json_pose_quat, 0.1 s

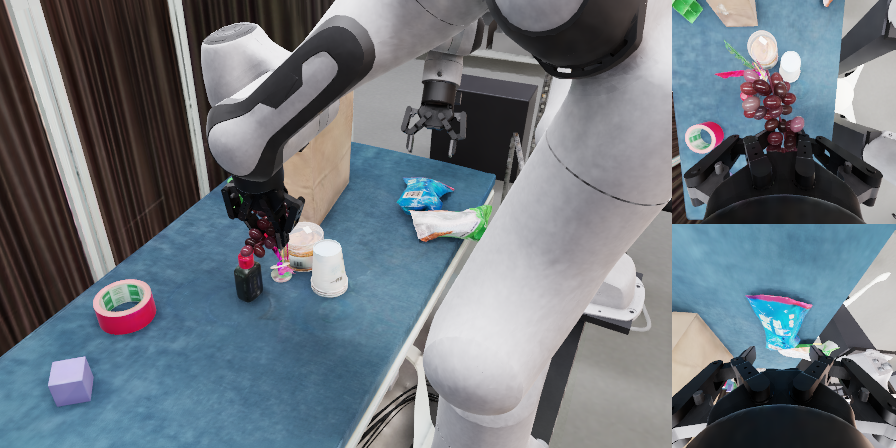R 349 -441 107, -13 57 -81, -98 -22 0, 85. L 395 122 214, 0 -12 -99, -100 -7 1, 32. Camera -86 735 764, 42 -71 -57, -87 -49 -2
{"right": {"position": [0.349, -0.441, 0.107], "rotation": [0.190, -0.743, 0.596, 0.239], "gripper": 0.085}, "left": {"position": [0.395, 0.122, 0.214], "rotation": [0.044, 0.729, -0.682, 0.038], "gripper": 0.032}}

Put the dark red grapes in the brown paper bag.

{"right": {"position": [0.350, -0.445, 0.103], "rotation": [0.187, -0.744, 0.597, 0.237]}, "left": {"position": [0.387, 0.119, 0.220], "rotation": [0.049, 0.723, -0.688, 0.043], "gripper": 0.000}}
